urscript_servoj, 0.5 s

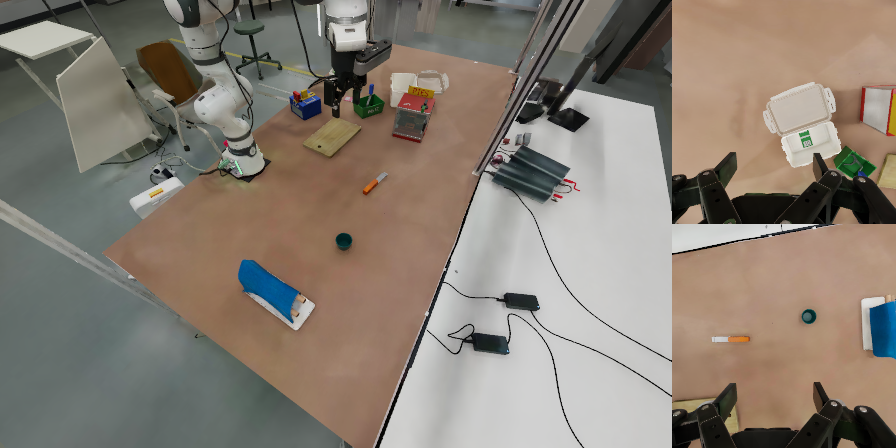R joints -1 -1 -2 -91 -1 91 6, 552 -549 479, 3 -3 -100, -15 -99 2, 87. L joints 9 7 -8 -81 1 84 -2, 568 560 466, -7 -2 -100, 7 -100 1, 87. Camera 882 -1151 891, -31 49 -81, 86 51 -2
servoj([-0.0176, -0.0147, -0.0325, -1.5968, -0.0092, 1.5955, 0.1112]) # right
rq_move(1) # right
servoj([0.1542, 0.1192, -0.1438, -1.4210, 0.0171, 1.4600, -0.0269]) # left
rq_move(0) # left

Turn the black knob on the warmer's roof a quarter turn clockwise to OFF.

servoj([0.0158, -0.0297, -0.0026, -1.6895, 0.0413, 1.7111, 0.0078]) # right
rq_move(18) # right
servoj([0.0998, 0.1195, -0.1725, -1.4827, 0.0063, 1.5328, -0.2896]) # left
rq_move(17) # left
